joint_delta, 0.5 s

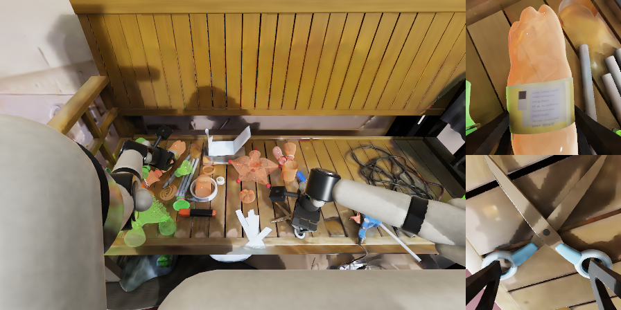R joints -23 40 -57 -107 -19 68 -51, 414 -147 16, 0 0 -100, 94 -34 0, 80. L joints -28 10 11 -42 -23 17 -43, 651 306 27, 54 -27 -79, -47 -88 -2, 50. Torso joints 279. Base. Camera 65 61 658, 70 0 -72, 0 -100 0

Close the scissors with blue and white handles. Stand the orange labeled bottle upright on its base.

R500500500500500500499429 L501581327427706564545493 B500500500
